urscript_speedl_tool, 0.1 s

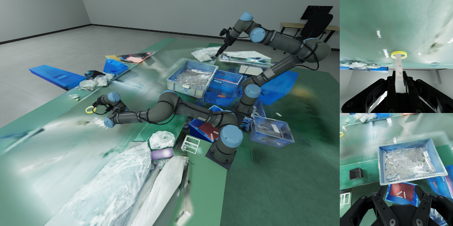R 419 399 1142, -36 90 25, 59 1 80, 87. L -644 691 836, -80 49 33, -38 1 -93, 24. Camera 803, 0 70 72, 100 0 0

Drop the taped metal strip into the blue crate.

speedl(in_tool([0.000, 0.000, 0.000, 0.00, 0.00, 0.00]), a=5) # right
rq_move(1) # right
speedl(in_tool([0.048, -0.018, -0.101, -0.02, 0.14, -0.01]), a=5) # left
rq_move(255) # left
